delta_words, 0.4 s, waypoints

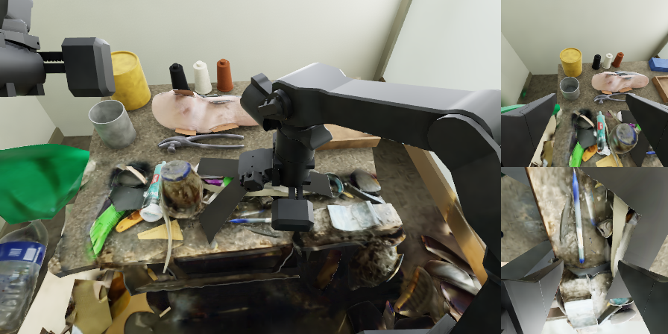R 69 477 272, 2 100 -2, 6 2 100, 68. L -251 250 337, 0 63 78, 100 -1 0, 86. Camera 540, 0 81 59, 100 0 0

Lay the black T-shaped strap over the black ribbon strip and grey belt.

R left 13 up 8 away 63 tipaway 1 cw 5 open 1 L right 0 tipaway 0
